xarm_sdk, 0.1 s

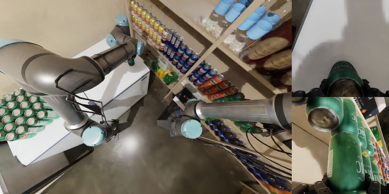R 97 -818 156, 85 3 -53, -3 100 0, 63. L 653 99 96, 0 0 -100, 50 87 0, 63. Camera 80 -1 757, 26 -4 -97, -6 -100 2
right.set_servo_cartesian([97.5, -818.2, 156.1, -179.6, 57.8, -177.7])
right.set_gripper_position(613)
left.set_servo_cartesian([652.6, 99.0, 95.7, 179.8, 0.0, 150.2])
left.set_gripper_position(607)

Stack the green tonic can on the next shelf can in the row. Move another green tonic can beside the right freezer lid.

right.set_gripper_position(279)
left.set_servo_cartesian([652.6, 99.6, 95.3, 179.9, 0.1, 150.2])
left.set_gripper_position(274)
